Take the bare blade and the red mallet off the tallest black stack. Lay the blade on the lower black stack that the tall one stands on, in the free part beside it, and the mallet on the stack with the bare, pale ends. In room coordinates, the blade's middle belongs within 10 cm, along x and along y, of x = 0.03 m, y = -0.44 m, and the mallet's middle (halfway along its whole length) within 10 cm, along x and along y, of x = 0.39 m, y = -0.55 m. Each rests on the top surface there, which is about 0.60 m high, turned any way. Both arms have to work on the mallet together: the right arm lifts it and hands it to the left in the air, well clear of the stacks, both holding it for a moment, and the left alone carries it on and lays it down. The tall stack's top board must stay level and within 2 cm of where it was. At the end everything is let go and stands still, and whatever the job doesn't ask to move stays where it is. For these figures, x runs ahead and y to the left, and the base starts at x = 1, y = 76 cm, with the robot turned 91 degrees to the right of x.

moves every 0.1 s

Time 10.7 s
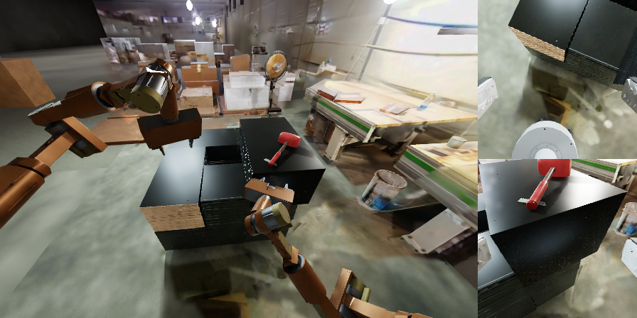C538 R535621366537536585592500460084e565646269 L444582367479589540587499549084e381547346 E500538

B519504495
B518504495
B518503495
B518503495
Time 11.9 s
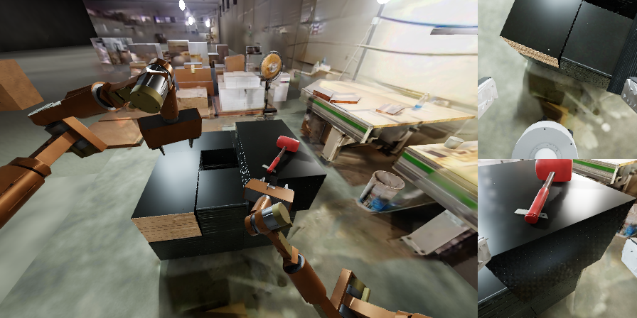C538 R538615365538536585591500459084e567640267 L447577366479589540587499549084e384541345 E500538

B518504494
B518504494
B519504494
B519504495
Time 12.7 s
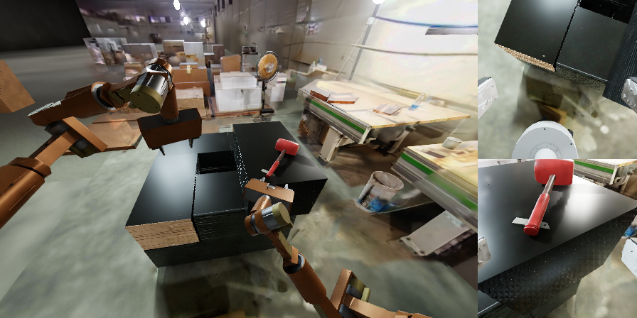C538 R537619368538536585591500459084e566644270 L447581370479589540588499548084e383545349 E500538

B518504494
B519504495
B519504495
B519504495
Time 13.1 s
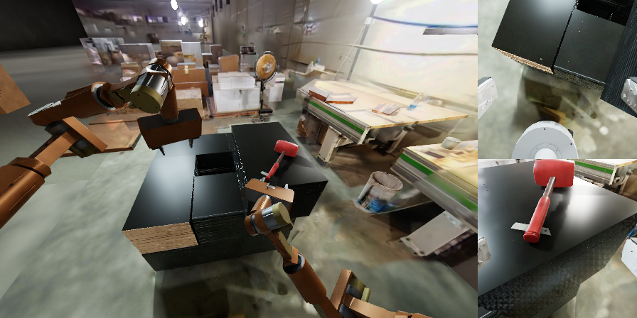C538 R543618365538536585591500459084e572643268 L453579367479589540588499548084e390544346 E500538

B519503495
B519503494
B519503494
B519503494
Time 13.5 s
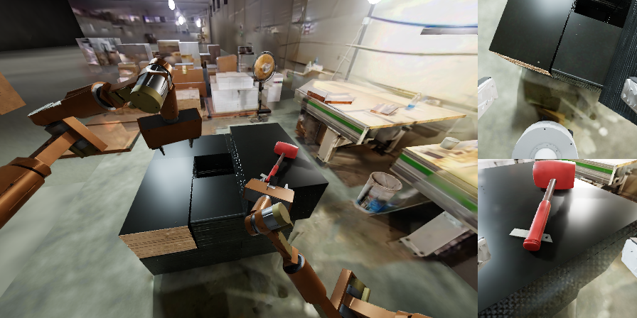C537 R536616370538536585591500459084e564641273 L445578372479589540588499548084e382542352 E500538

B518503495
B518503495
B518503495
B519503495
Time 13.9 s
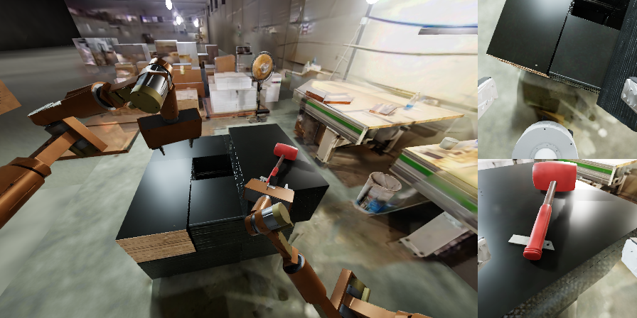C537 R537618368539536585591500458084e566642271 L447579370479589540588499548084e384543350 E500538

B519503494
B519503494
B519503494
B519503495
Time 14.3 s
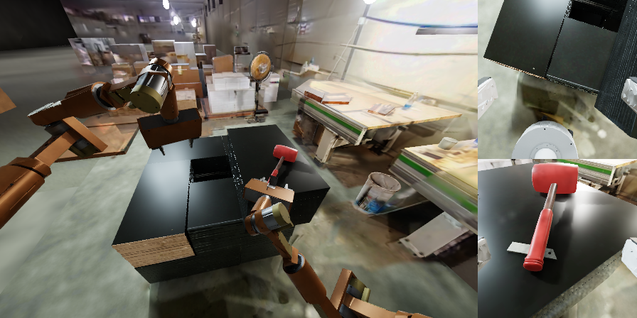C537 R543617371537536585592500460084e572641274 L452578372479589540587499549084e389542350 E500538

B519503495
B519502495
B519502495
B519502494
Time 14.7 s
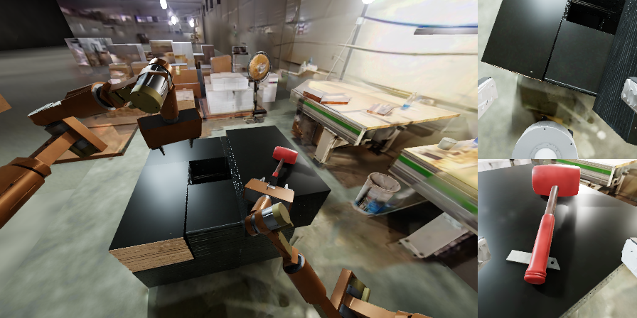C538 R537620366538536585591500459084e565644268 L446581367479589540588499548084e383545347 E500538

B519502494
B519502495
B519502495
B519502495
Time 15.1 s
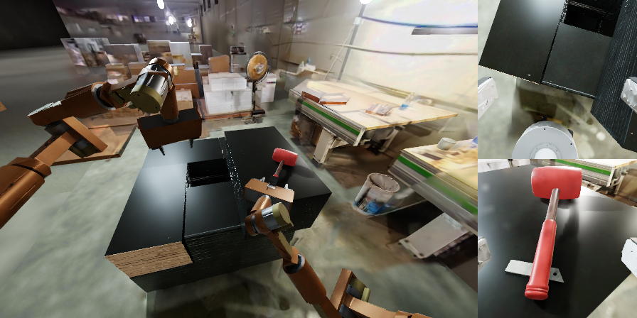C539 R539621363538536585591500459084e568645266 L448582365479589540587499548084e385546344 E500538

B519502495
B519502494
B519502494
B519502494
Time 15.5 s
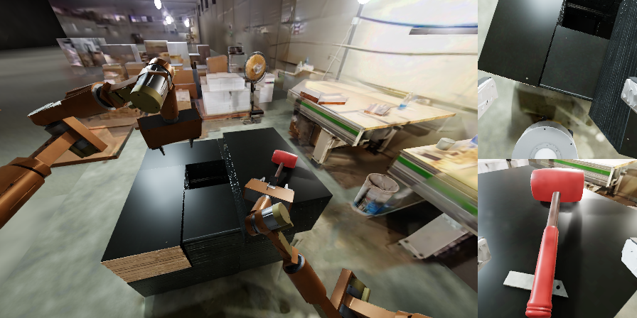C537 R536617366538536585591500459084e565642269 L446578368479589540588499548084e382543348 E500538

B519502495
B519502495
B519502495
B519502495
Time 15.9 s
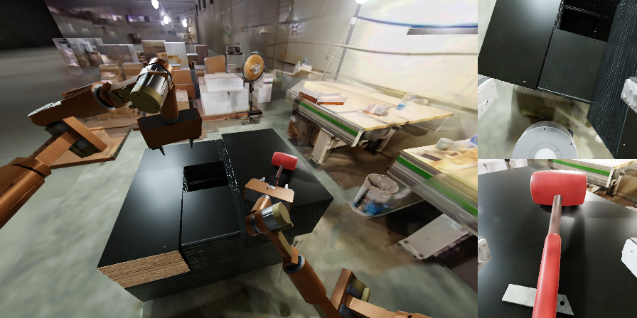C538 R538619368538536585591500459084e567643270 L447580369479589540587499548084e384544348 E500538

B519502494
B519502494
B519502495
B519502495
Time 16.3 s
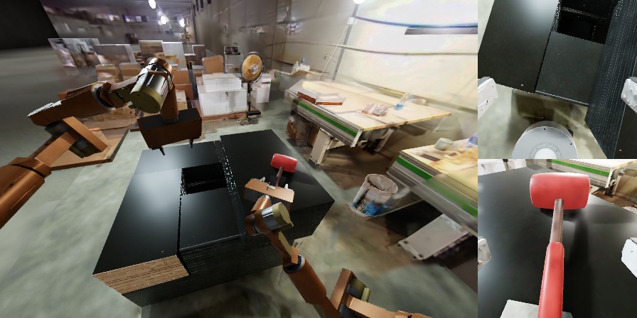C538 R532620363538536585591500459084e560645265 L441582364479589540588499548084e378546344 E500538

B519502495
B519502495
B519502494
B519502494
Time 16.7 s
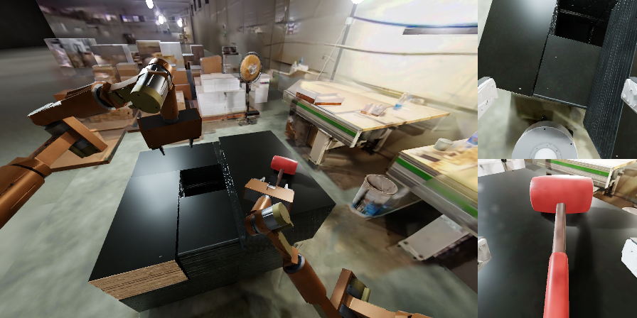C538 R537621369537536585591500460084e567645272 L447582369479589540587499549084e384546348 E500538

B519502495
B519502495
B519502494
B519501494
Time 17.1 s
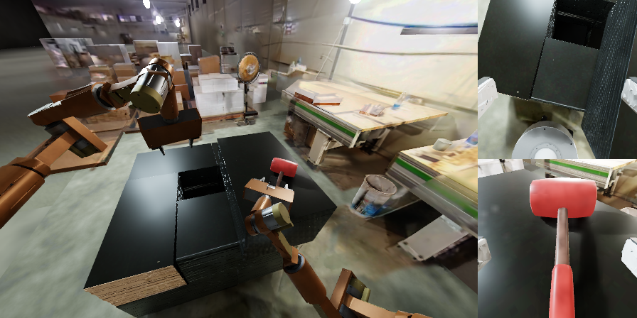C538 R538618369538536585591500459084e567642272 L448579370479589540587499548084e385543349 E500538

B519501495
B519502495
B519502495
B519502495
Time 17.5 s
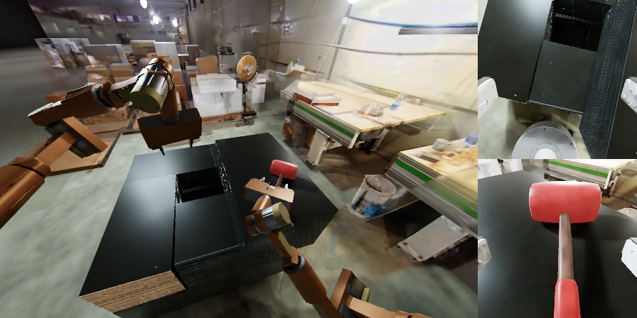C538 R536619367538536585591500459084e565644270 L446581368479589540588499548084e382545348 E500538

B519502494
B519502494
B514501496
B509500497
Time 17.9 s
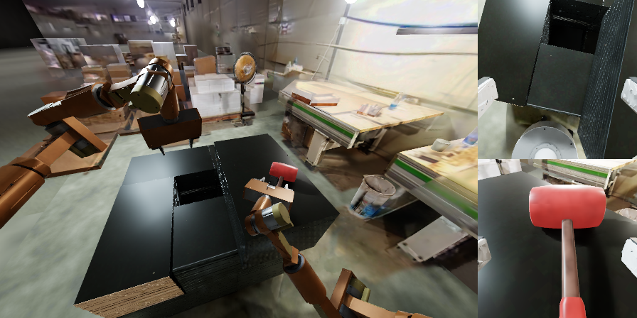C537 R536617366538536585591500459084e564642269 L445578368479589540588499548084e382543347 E500538

hold
hold
hold
hold
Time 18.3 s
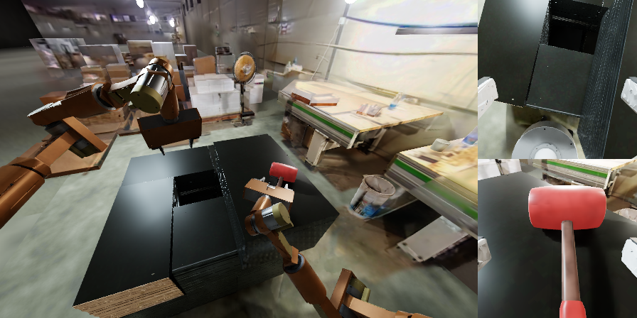C537 R536617366538536585591500459084e565642269 L445578368479589540588499548084e382543347 E500538

R503505501499500500464
R506510502499500500464
R507512502500500500484e522503518
R507512503e526503525
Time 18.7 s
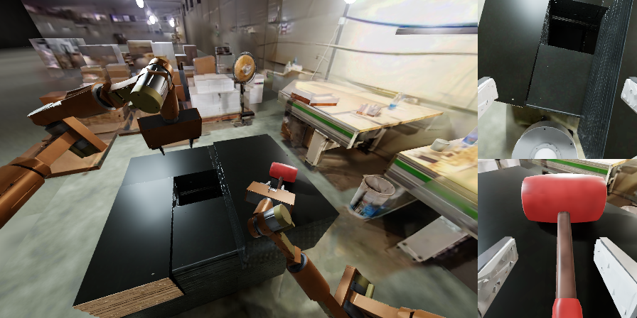C537 R537621366538537585591500459048e569643271 L445578368479589540588499548084e382543347 E500538

R508512505
R506511504
R505511504500501500500e517499518
R505512505e519498524
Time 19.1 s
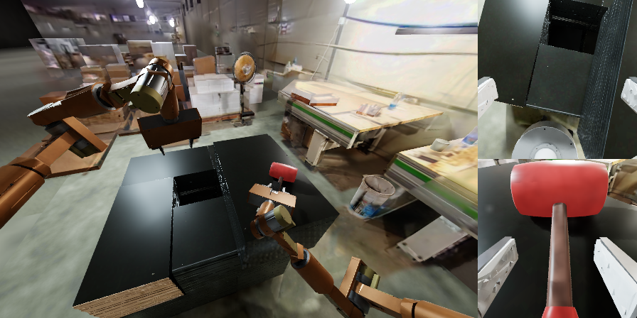C537 R540626368538537585591501458048e577644277 L445578368479589540588499548084e382543347 E500538

R506511507
R505510507
R504511506
R504511507e513498515
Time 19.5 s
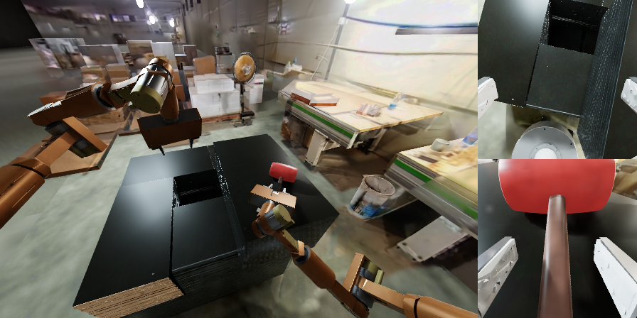C537 R542631371538537585591501458048e581644280 L445578368479589540588499548084e382543347 E500538

R503509506e514496518
R503506506
R503507505
R501504503500500500460
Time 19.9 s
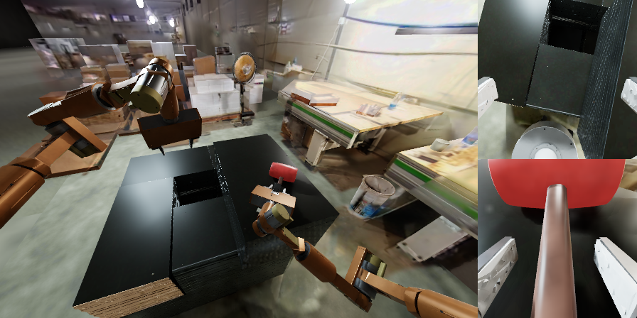C537 R543634373539537585591501458038e585643284 L445578368479589540588499548084e382543347 E500538

R500501501500500500460e502498506
R500500500500500500473e502498505
R501500500500500500484
R501500500500500500484
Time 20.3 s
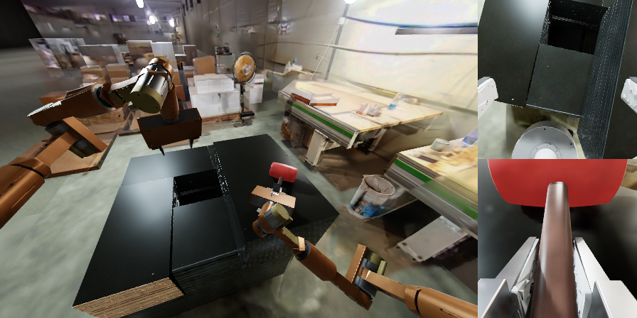C537 R543634373538537585591501458017e586643285 L445578368479589540588499548084e382543347 E500538

R500500500500500500484
R500494500
R500488500
R500491500
R500489501e501494514
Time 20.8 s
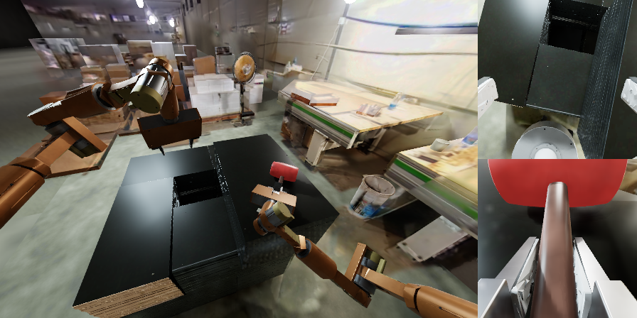C537 R543632372539538584591500458017e586642286 L445578368479589540588499548084e382543347 E500538

R500486501e501492517
R500484502
R500484501
R500487501
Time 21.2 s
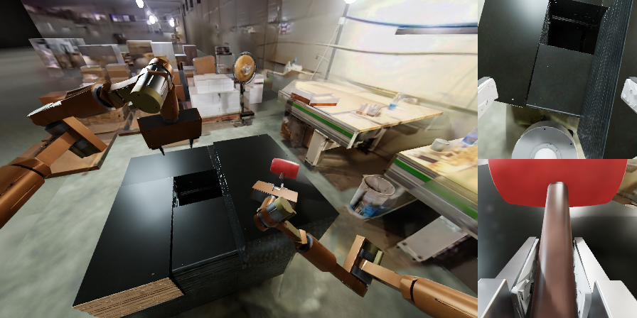C537 R543626373539538584591500458017e585639291 L445578367479589540588499548084e382543347 E500538

R500487501e499493513
R500485500e499491516
R500488501
R500495501
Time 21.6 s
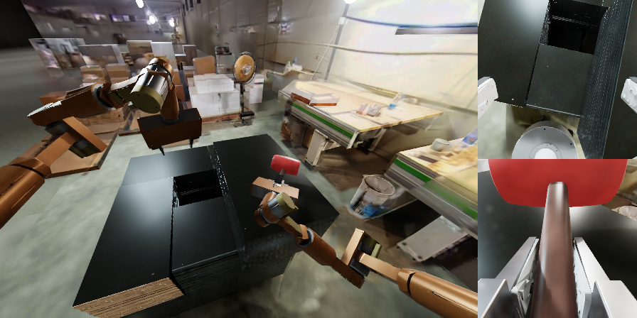C537 R543622373539538584591500458017e585637295 L445578367479589540588499548084e382543347 E500538

hold
R500498501
R500498501
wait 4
R493499502500498499490e496499501
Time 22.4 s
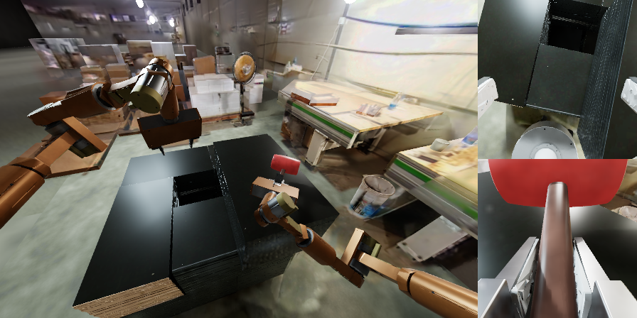C537 R543622373538538584591500458017e584637295 L445578367479589540588499548084e382543347 E500538

R473496508500492499490e489497501
R447492514501484499490e481495502
R423489516502478499490e474492502
R406485513502473499490e469490502
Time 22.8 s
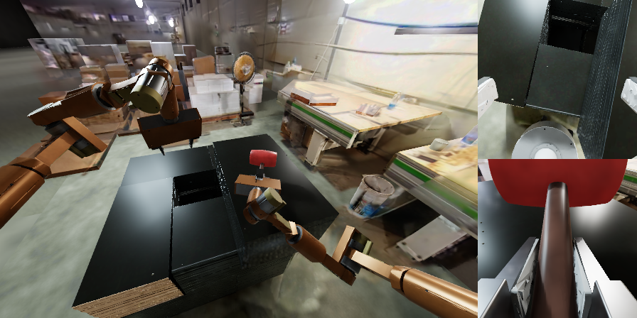C537 R519619381516535592599498484017e578635298 L447579370479589540588499548084e384544349 E500538

R394481505503470499490e466488501
R390478495505470501490e465487499
R393475486505471502490e467487498
R402474480505474503490e469487497
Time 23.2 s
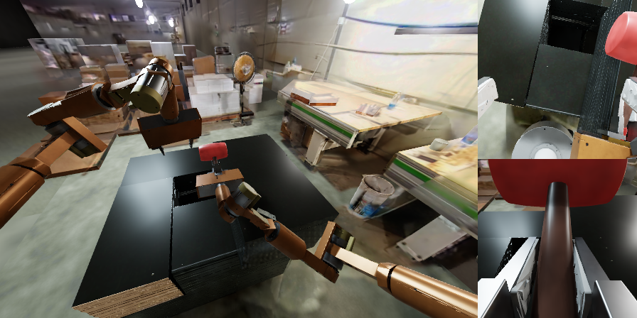C537 R473609379473529592596498528017e565630298 L447579370479589540588499548084e384544349 E500538

R418476477505478504490e474488497
R439481478504483503490e482491497
R465488486503490502490e489495498
R488496494501497501490e496498499
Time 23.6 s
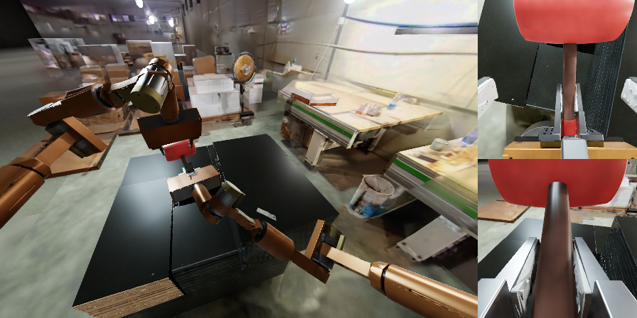C537 R450603372453522586588499548017e557627297 L447579370479589540588499548084e384544349 E500538

R498499499
hold
hold
hold
hold
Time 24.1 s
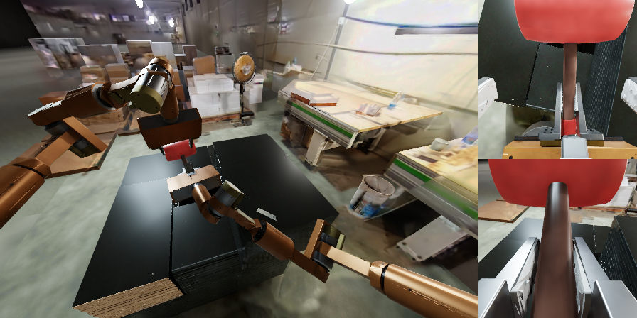C537 R450603372454523586588499548017e557627297 L447579370479589540588499548084e384544349 E500538

L501505502500500500466
L502510505500500500466
L502509505500500500486
L500510505
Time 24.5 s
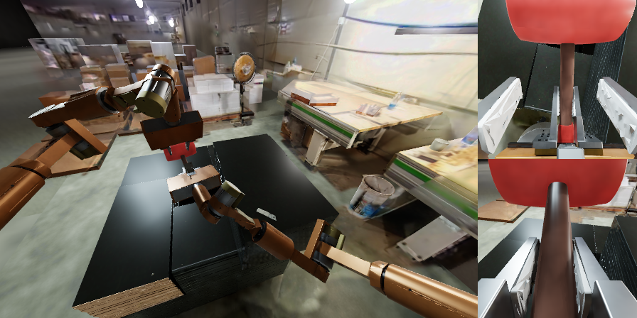C537 R450603372454523586588499548017e557627297 L448582371479589541588498548050e384545349 E500538

L501512506
L501513506
L501512506
L501512506
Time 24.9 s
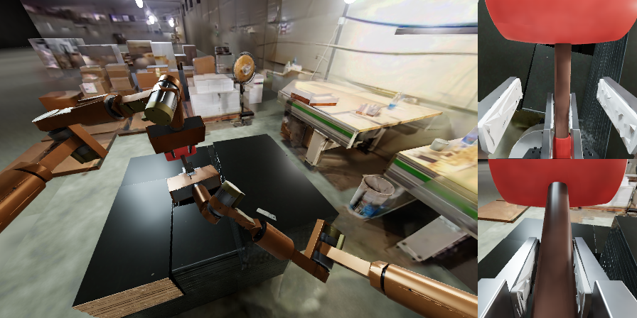C537 R450603372454523586588499548017e557627297 L448587374479589541588498548050e383548349 E500538

L500507503
L499508503
L499511505
L499511505
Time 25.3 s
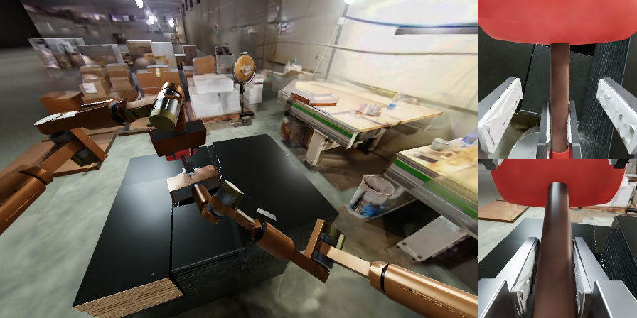C537 R450603372454523586588499548017e557627297 L448591376479589541588498548050e383550349 E500538

L499510504
L499509504
L499508504
L499506502
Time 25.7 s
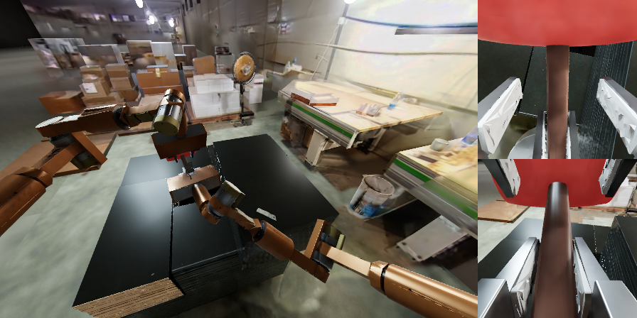C537 R450603372454523586588499548017e557627297 L448595377479589541588498548050e382552349 E500538

L499506502
L499506503
L499505503
L499505502
